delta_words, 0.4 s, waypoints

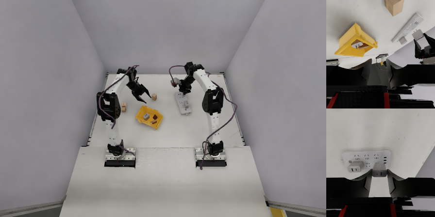R 164 859 648, -43 90 0, -21 -10 97, 48. L -116 806 538, 51 86 -5, 71 -38 59, 49. Camera 974, 0 87 49, 100 0 0

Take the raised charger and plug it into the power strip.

R right 3 down 2 near 4 tipnear 1 cw 1 tipright 1 close 44 L left 7 down 18 near 22 tipaway 9 cw 19 tipleft 10 open 1
